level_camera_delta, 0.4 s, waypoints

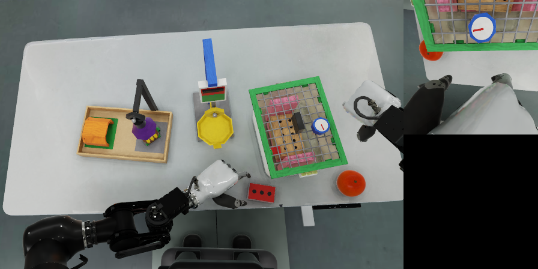R 342 722 248, 26 97 4, -17 0 99, 59, tips 40 85 228, 50 164 224, 11 109 168, -6 123 161, -22 138 155. L 65 892 108, 70 71 -11, 19 -4 98, 63, tips -49 82 231, -59 163 227, -16 105 170, 1 120 164, 17 134 159. Camera 869, -5 96 29, 100 5 0

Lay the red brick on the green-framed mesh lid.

R500500500500500500503t499500500i500500500l500500500 L526525496500500500503t500500500i500500500m500500500
